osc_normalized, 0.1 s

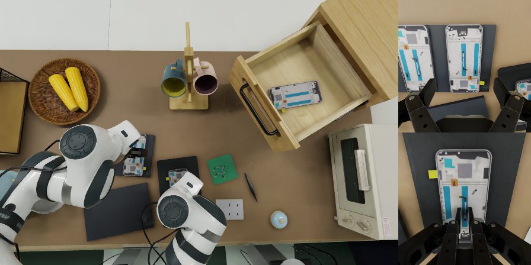R 369 72 26, -1 0 -100, 11 -99 0, 14. L 521 249 99, 0 0 -100, -9 -100 0, 88. Camera 468 28 873, 16 -4 -99, -2 -100 3

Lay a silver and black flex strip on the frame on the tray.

[-0.001, -0.004, 0.039, 0.000, 0.000, 0.000, 0.60, 0.000, 0.000, 0.000, 0.000, 0.000, 0.000, -1.00]
